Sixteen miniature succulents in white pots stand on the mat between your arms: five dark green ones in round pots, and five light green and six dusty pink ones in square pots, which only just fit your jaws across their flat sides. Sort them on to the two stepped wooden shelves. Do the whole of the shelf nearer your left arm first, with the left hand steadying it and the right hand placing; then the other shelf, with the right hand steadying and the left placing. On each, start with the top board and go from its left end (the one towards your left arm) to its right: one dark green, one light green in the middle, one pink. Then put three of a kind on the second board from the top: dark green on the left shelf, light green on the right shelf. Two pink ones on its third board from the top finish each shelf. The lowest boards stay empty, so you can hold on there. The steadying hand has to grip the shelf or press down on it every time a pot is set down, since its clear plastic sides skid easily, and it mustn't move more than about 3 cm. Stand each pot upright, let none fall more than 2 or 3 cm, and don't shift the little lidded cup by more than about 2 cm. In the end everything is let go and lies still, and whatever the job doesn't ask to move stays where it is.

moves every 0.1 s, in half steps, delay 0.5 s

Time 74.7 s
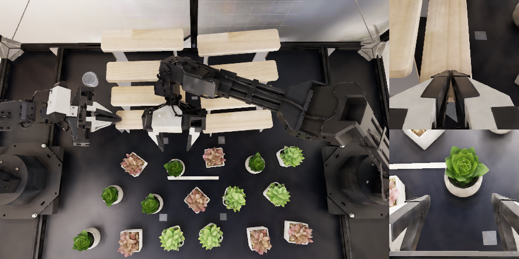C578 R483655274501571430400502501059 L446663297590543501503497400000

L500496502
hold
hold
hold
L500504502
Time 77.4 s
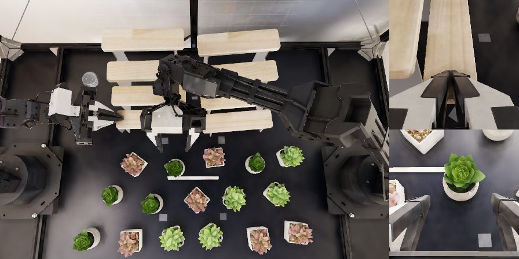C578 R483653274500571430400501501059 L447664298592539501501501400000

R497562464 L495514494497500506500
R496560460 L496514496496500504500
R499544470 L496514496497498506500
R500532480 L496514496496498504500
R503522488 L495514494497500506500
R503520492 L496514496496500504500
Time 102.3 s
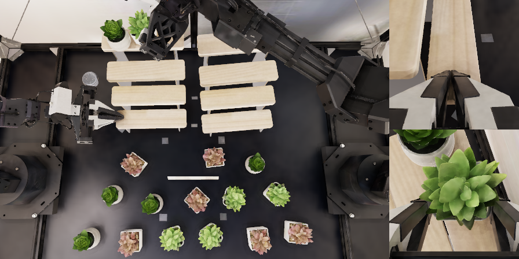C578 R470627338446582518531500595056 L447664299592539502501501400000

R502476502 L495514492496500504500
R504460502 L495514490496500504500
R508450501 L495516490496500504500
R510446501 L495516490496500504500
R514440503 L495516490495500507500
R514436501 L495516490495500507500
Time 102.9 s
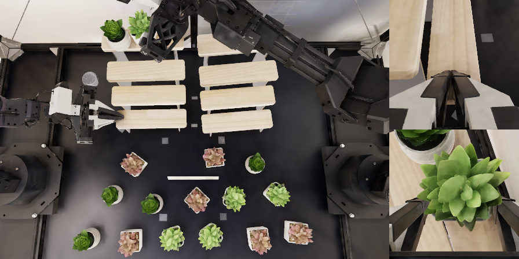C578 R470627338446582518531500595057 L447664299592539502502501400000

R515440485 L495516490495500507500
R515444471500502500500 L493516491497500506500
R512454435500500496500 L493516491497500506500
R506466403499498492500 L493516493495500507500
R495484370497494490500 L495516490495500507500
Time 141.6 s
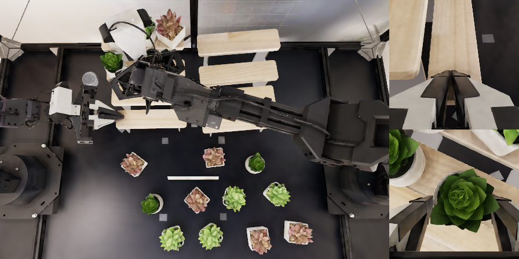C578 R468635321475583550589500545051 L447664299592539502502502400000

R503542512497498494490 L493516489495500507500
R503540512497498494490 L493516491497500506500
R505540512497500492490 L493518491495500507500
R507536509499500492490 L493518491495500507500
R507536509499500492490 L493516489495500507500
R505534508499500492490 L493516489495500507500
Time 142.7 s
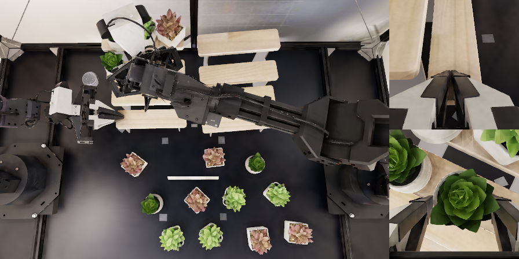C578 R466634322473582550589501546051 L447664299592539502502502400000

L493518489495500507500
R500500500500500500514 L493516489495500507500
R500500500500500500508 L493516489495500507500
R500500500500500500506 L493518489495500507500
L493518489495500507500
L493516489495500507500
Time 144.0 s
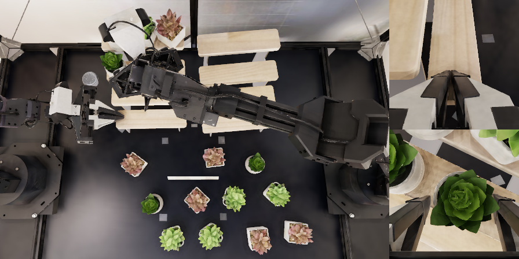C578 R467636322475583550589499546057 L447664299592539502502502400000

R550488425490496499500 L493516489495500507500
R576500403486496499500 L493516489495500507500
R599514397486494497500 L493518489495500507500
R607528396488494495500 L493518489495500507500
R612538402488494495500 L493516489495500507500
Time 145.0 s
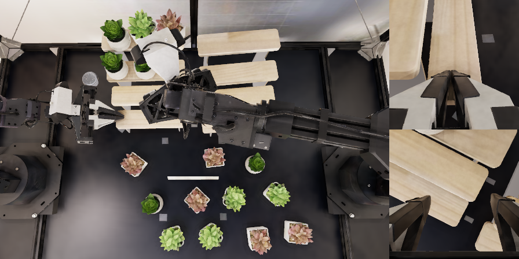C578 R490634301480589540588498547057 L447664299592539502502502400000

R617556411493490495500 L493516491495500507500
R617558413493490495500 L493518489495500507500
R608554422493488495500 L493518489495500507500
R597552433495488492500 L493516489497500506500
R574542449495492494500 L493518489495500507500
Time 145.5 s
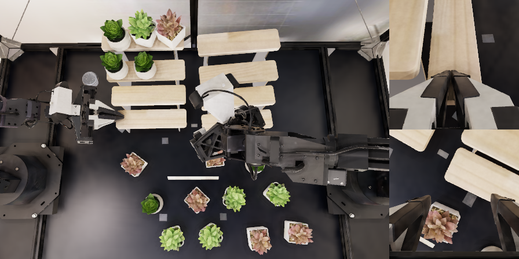C578 R514643283480592534586500552057 L447664299592539502502502400000

R557536461497494494500 L493518491495500507500
R534526479497498494500 L493518491497500506500
R521520488499498494500 L493518489495500507500
R512516495 L493518489495500507500
R510514495 L493518489495500507500
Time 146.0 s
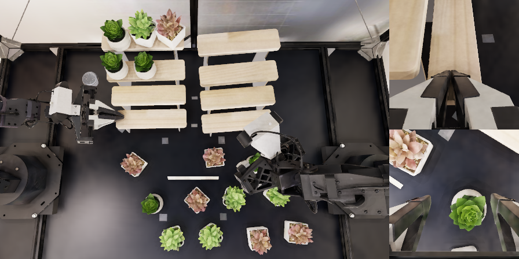C578 R535652268479593529582501558057 L447664299592539502502501400000

R508514495 L493518489495500507500
R510514495 L493518489495500507500
R508512495 L493518489495500507500
R504510498 L493518489495500507500
R502506498 L493518489495500507500
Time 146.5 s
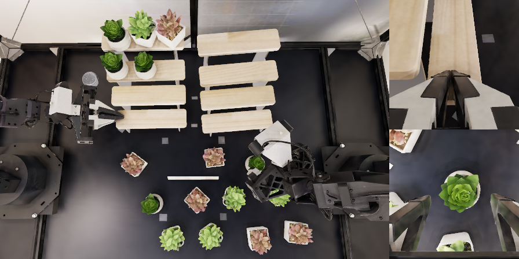C578 R539653266479594528581501559057 L447664299592539502502502400000

L493518489495500507500
L493518489495500507500
L493518489495500507500
L493516491495500507500
R502522498 L493516489495500507500
R502546498 L493518489495500507500
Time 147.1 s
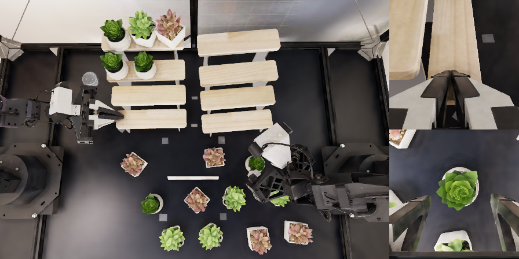C578 R539655265481594528581499559057 L447664299592539502502502400000

R502554498 L493518489495500507500
R500550500 L493516491495500507500
R500530500 L493518489495500507500
R500512500 L493518491495500507500
L493516491495500507500
L493516489495500507500
L493518489495500507500
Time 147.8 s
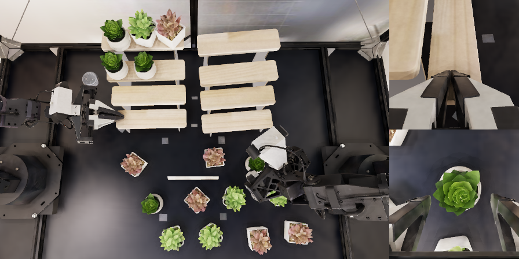C578 R540663265481594528581499558057 L447664299592539502502502400000

L493518489495500507500
L493518489495500507500
L493518489495500507500
R500522500 L493518489495500507500
R500542502498502500500 L493518489495500507500
R500548500 L493518489495500507500
R498542502 L493518489495500507500
R500526502 L493518489495500507500
R500510504 L493518489495500507500
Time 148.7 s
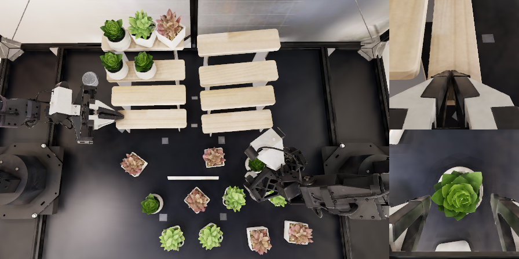C578 R540665265481594528581499559057 L447664299592539502502502400000

R500502504 L493518489495500507500
R502500504 L493518489495500507500
R502500504 L493518489495500507500
L493518489495500507500
L493518491495500507500
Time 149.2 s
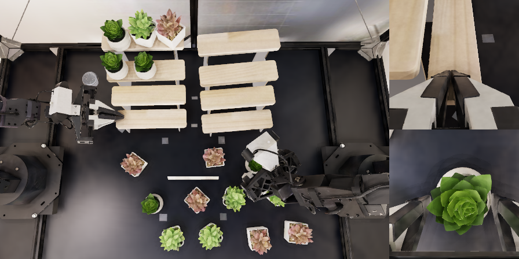C578 R540673264480594527581500559057 L447664299592539502502502400000

L493518491495500507500
L493518489495500507500
L493518489495500507500
L493518489495500507500
R498500500500500500472 L493518489495500507500
R500500500500500500472 L493518489495500507500
R500500500500500500479 L493518489495500507500
R500500500500500500479 L493518489495500507500
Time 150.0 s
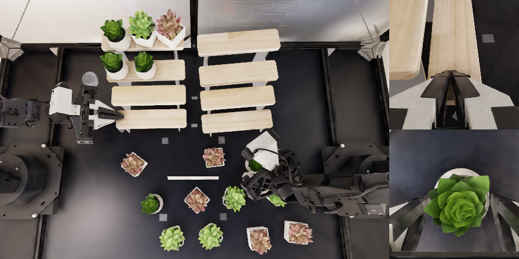C578 R540673265481594527581500558057 L447664299592539502502502400000

R498500500500500500479 L493518489495500507500
R500476500 L493518489495500507500
R498450498 L493516489495500507500
R485430507 L493516489495500507500
R469420517 L493518491497500506500
R440416547500506504490 L493518489495500507500
R418412569500510504490 L493518489495500507500
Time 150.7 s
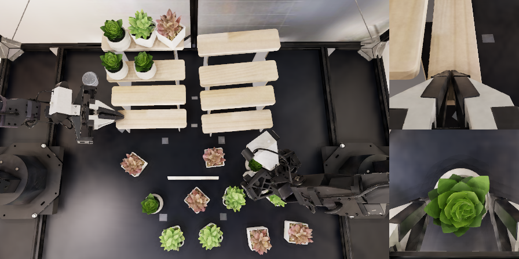C578 R540673265481595527581499558051 L447664299592539502502502400000

R403410587500510504490 L493516489495500507500
R400412593500508502490 L493516489495500507500
R398412595 L493518489495500507500
R398410595 L493518489495500507500
R396412597 L493518489495500507500
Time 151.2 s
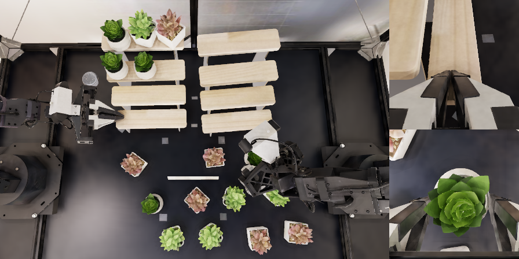C578 R533657271482594528582499557051 L447664299592539502502502400000

R396414599 L493516489495500507500
R393426604500498504490 L493516489495500507500
R391436608 L493516489495500507500
R400458599501494506490 L493516491497500506500
R409474588501492506490 L493518489495500507500
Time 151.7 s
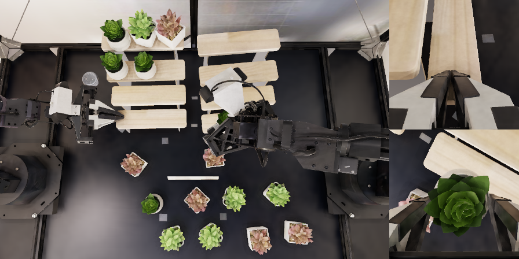C578 R513640292484595528584498554051 L447664299592539502502502400000

R432482566501492506490 L493518489495500507500
R448486549503494506490 L493518489495500507500
R468480525503496508490 L493518489495500507500
R481476510503498508490 L493518489495500507500
R488472503503498508490 L493520489495500507500
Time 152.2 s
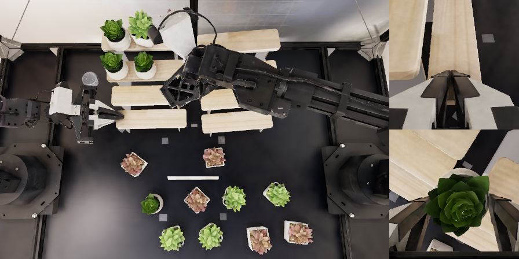C578 R492632315484595526582498557051 L447664299592539502502502400000

R492472501505498506490 L493518491495500507500
R492474501503498506490 L493518491495500507500
R492474501503498506490 L493518489495500507500
R492476501503498506490 L493518489495500507500
R496482500 L493518489495500507500
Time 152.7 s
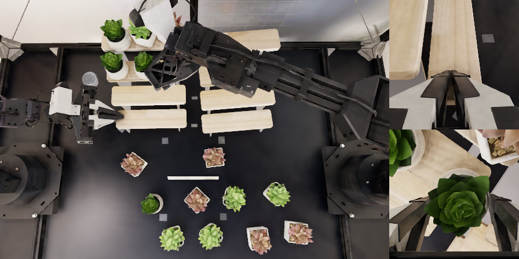C578 R486634321483595526581498558051 L447664299592539502502502400000

R498486498 L493518489495500507500
R498490498 L493518489495500507500
R500490500 L495518490495500507500
R500490500 L493518489495500507500
R500492500 L493518489495500507500
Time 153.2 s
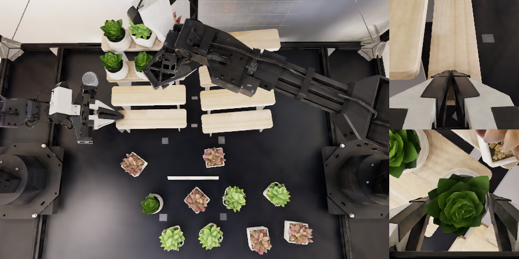C578 R486632321482595526581499559051 L447664299592539502502502400000

R500492500 L493518489495500507500
L493518489495500507500
L493518489495500507500
L493518489495500507500
L493518489495500507500
R496512504 L493518489495500507500
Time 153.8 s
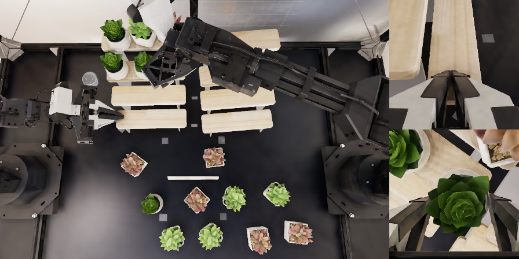C578 R485631321481594527581500559051 L447664299592539502502502400000

R493524511 L493518489495500507500
R491532513 L493518489495500507500
R493542511 L493518489495500507500
R497546510 L493518489495500507500
R499546508 L493518489495500507500
R503544506497502494490 L493516491495500507500
R504540504497502494490 L493516489495500507500
R506536503497502494490 L493516491495500507500
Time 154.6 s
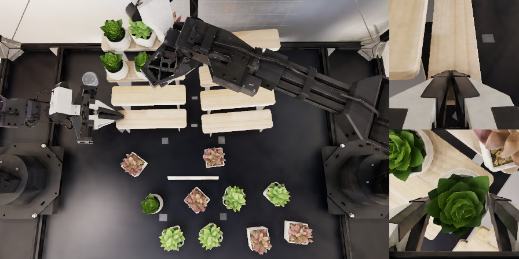C578 R484631322479594528580501560051 L447664299592539502502502400000

R506534503497500494490 L493516491495500507500
R506530503497502494490 L493516491497500506500
R506528503497502494490 L493516491497500506500
R504524502 L493516491495500507500
R504518502 L493518491495500507500
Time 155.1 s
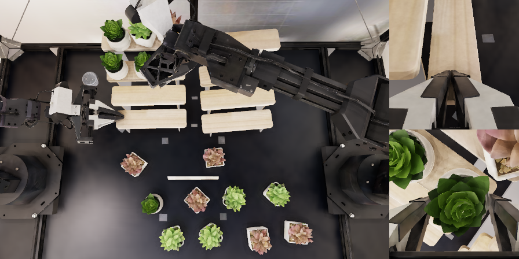C578 R483633322478593528580501560051 L447664299592539502502501400000

R502510500 L493518491497500506500
L493518491497500506500
L493518489495500507500
L493518489495500507500
R500502500500500500514 L493518489495500507500
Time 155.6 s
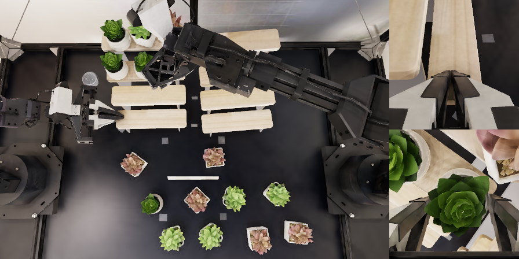C578 R484636323480594527580500560051 L447664299592539502502501400000

R500502500500500500508 L493516489495500507500
R500502500500500500506 L493516491495500507500
L493516491495500507500
L493516491497500506500
L493516491497500506500
R498486498 L493516491495500507500
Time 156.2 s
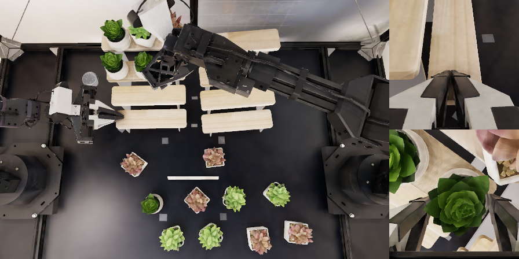C578 R484637323480594527580500560056 L447664299592539502502501400000

R494470499 L493516491495500507500
R494448499 L493516491497500506500
R494434499 L493516491497500506500
R503434486500502502500 L493516491495500507500
R512440473500506502500 L493516491495500507500
R530454433504516504500 L493516491497500506500
R543458396507524507500 L493516491497500506500
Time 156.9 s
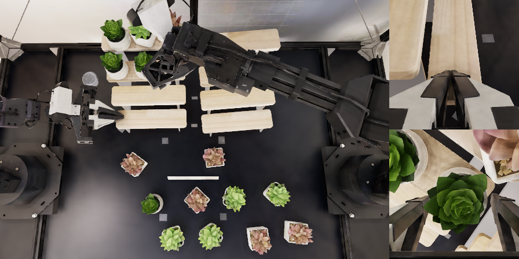C578 R484634323481594527581499559057 L447664299592539502502501400000

R550476363509522507500 L493516491495500507500
R553492355511520507500 L493516491495500507500
R555506355512518505500 L493516491497500506500
R554514359512518505500 L493518491497500506500
R554522363514514505500 L493518491495500507500
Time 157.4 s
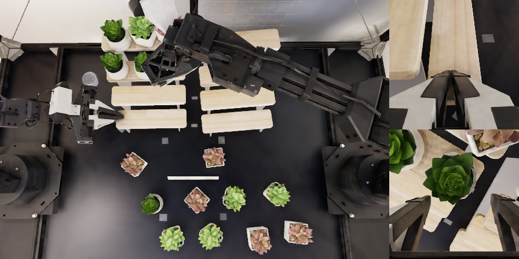C578 R489626315485594530588499548057 L447664299592539502502501400000

R554524363514512505500 L495516490497500506500
R556530365516510503500 L493516491495500507500
R559530368516510503500 L493516489495500507500
R561532370518510502500 L493516491497500506500
R563534372518510502500 L493516491497500506500
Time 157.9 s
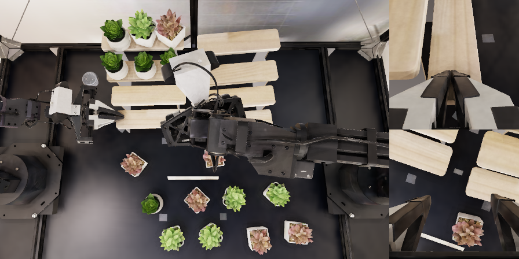C578 R500629284488591539595500531057 L447664299592539502502501400000

R567538374520508500500 L493516491495500507500
R569542375520508500500 L493516491495500507500
R572550377522508498500 L493518489495500507500
R572550379522508498500 L493516491497500506500
R574554383522506496500 L493516491497500506500
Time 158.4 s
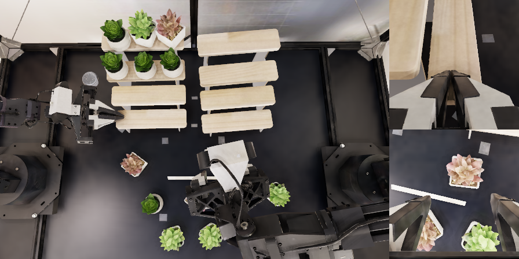C578 R512637254489586550598501520057 L447664299592539502502501400000

R572552381520506496500 L493516491495500507500
R563548394518504498500 L493516491495500507500
R558542407516504499500 L493516491497500506500
R544534432514504499500 L493516491497500506500
R534524449510502497500 L493516491495500507500
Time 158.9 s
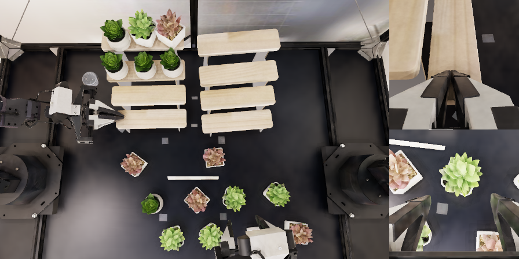C578 R527647227492578562599501512057 L447664299592539502502501400000

R520512474508500497500 L493516491495500507500
R509504489 L493516491497500506500
R504500498 L493518489497500506500
L493516491495500507500
L493516489495500507500
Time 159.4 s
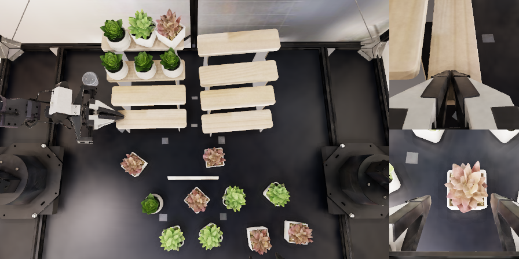C578 R538656208494572569600500508057 L447664299592539502502501400000

R504500500 L493518489495500507500
L493516489495500507500
L493516491497500506500
L493516489495500507500
L493518489495500507500
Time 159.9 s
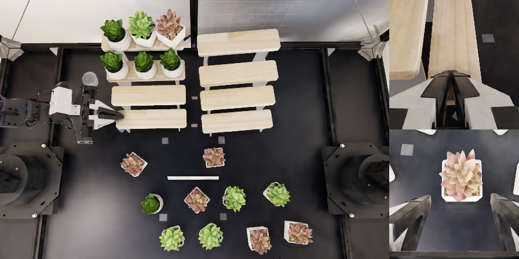C578 R538656207495572570600500508057 L447664299592539502502501400000

L493518489495500507500
R501522508 L493518489495500507500
R499542516 L493518489495500507500
R500552524 L493518491495500507500
R500552528 L493518491495500507500
R500534522 L495518488495500507500
R500518518 L493518491495500507500
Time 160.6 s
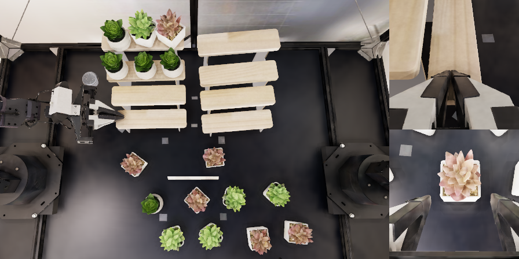C578 R539657206494571570600500508057 L447664299592539502502501400000

R499506514 L493518491495500507500
R501504512 L493518491495500507500
R501504512 L493518491495500507500
R501504512 L493518491495500507500
R499502510 L493518491495500507500
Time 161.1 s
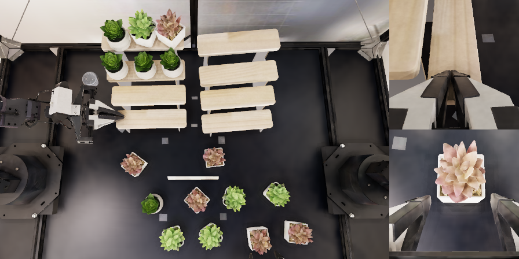C578 R539665209493571570600500510057 L447664299592539502502501400000

R501502506 L493518491495500507500
L493516491495500507500
L493516491495500507500
L493518489495500507500
R499518510 L493518489495500507500
R500538520 L493516491497500506500
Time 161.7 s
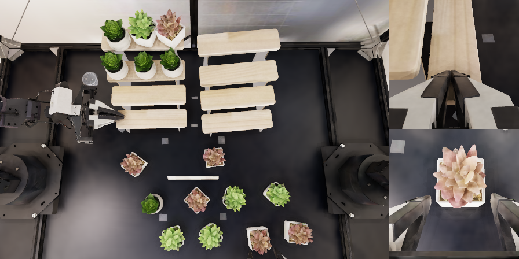C578 R539665210494571570600499509057 L447664299592539502502501400000

R498544522 L493516491495500507500
R498540522 L493516489495500507500
R499524512 L493516489494500505500
R501512506 L493516489495500507500
R500504502 L495516490496500504500
L495516490497500506500
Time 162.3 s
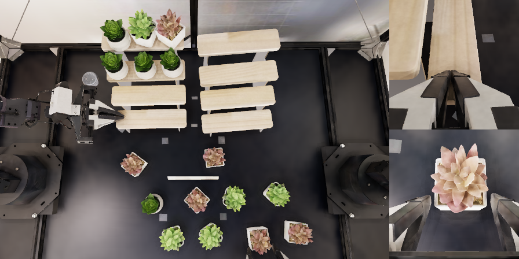C578 R539670213494571570600499509057 L447664299592539502502501400000

L493518489495500507500
L493516491495500507500
L493516489495500507500
L495516488495502507500
R502500500500502500472 L493516489495500507500
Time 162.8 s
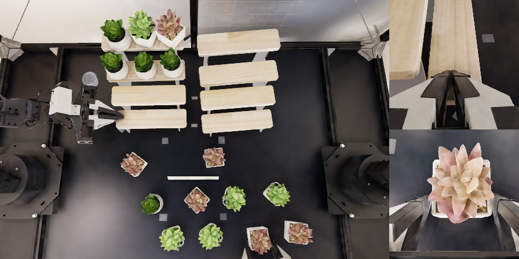C578 R538673214494571570600499509057 L447664299592539502502502400000

R500500500500502500472 L495516488495500507500
R500500502500500500480 L493516491497500506500
R500500500500500500480 L493516491497500506500
R500500500500500500480 L493516491495500507500
R500476500 L495516488495500507500
R498452500 L495516488497502506500
R491426507 L493516491497500506500
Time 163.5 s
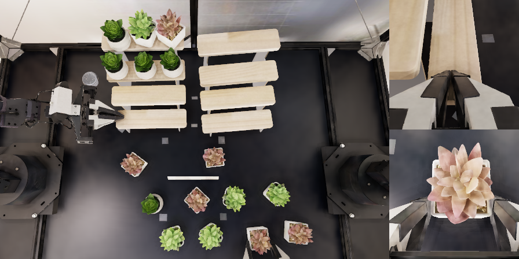C578 R538673214494571570600500508050 L447664299592539502502501400000

R481412514 L493516491495500507500
R454406542496498502490 L493516491495500507500
R432404566496496504490 L495516488497500506500
R411410588496496504490 L493516491497500506500
R402416597499494506490 L493516489495500507500
R396428601499492506490 L493516489495500507500
R395436602497492506490 L493516491497500506500
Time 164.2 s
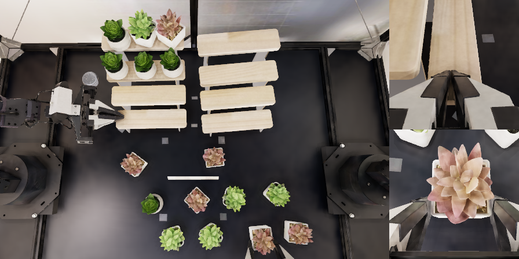C578 R537662218496570571600497509050 L447664299592539502502501400000

R391450602497492506490 L493516491497500506500
R389460604497492506490 L493516491495500507500
R389466604499492506490 L493516491495500507500
R389472606501490506490 L493516491497500506500
R387472606501490506490 L493516491497500506500
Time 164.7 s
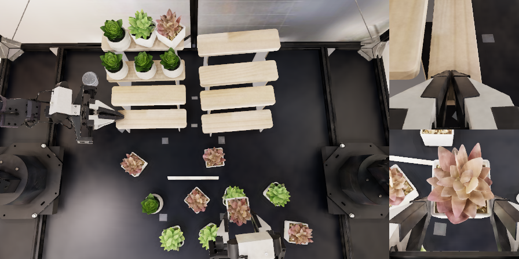C578 R518648240494570571599496512050 L447664299592539502502501400000

R387472608501490506490 L493516491495500507500
R387474608501492506490 L493516491495500507500
R387476610501492506490 L493514491497500506500
R387480610501492506490 L493516491497500506500
R387480610501490508490 L493516491494500505500
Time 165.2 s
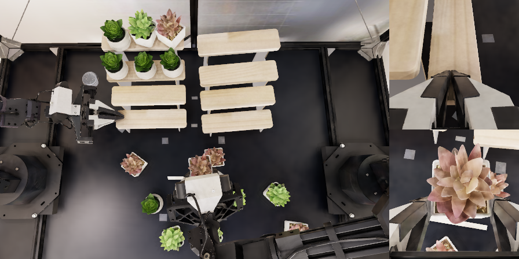C578 R496643264490572569599497517050 L447664299592539502502501400000

R400482599501490508490 L493516491494500505500
R412484590501490508490 L495518488495500507500
R431484564501492508490 L495518488497500506500
R448482543501492508490 L493518489497500506500
R466474519503494508490 L493518489495500507500
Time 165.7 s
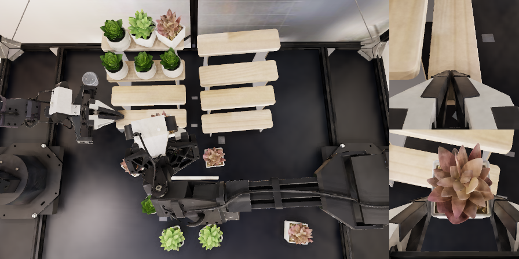C578 R474643289488572568598496522050 L447664299592539502502502400000

R476470502503494508490 L493516489495500507500
R484466495503496508490 L493516489495500507500
R485468493503496508490 L493516489495500507500
R487466493503496508490 L493516489495500507500
R487468493503496508490 L493516489495500507500
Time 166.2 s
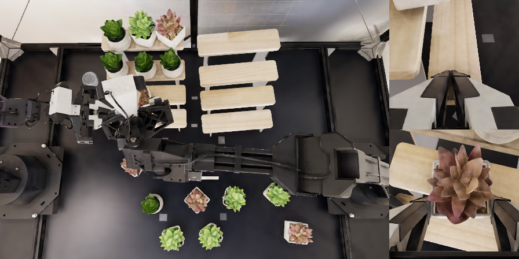C578 R462646305485573567597496525050 L447664299592539502502502400000

R490470495503496506490 L493516489495500507500
R492474495501496506490 L493516489495500507500
R493478495 L493518489495500507500
R495482494 L495518488495500507500
R500484496 L493518489495500507500
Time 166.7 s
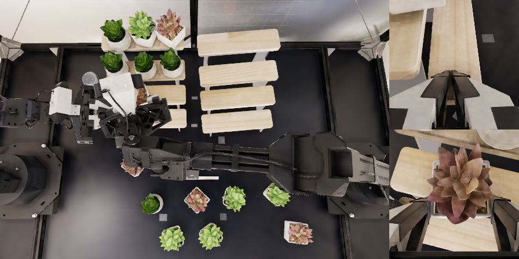C578 R461646305484572567597497525050 L447664299592539502502502400000

R500490498 L493518489495500507500
L493518489495500507500
L493518489495500507500
L493518489495500507500
L493520489495500507500
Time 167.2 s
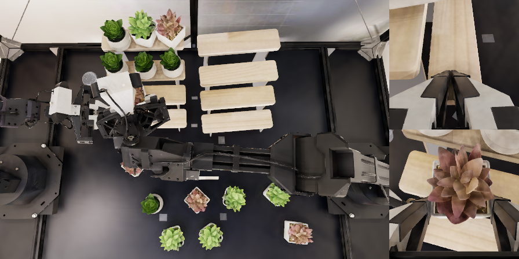C578 R460643304482571568596499527050 L447664299592539502502502400000

R499514506 L493520489495500507500
R497524512 L495518490495500507500
R497530514 L495518488495500507500
R502540518 L495516488495500507500
R503542516 L493516491495500507500
R505544516 L493516489495500507500
R505542516499504494490 L493516491495500507500
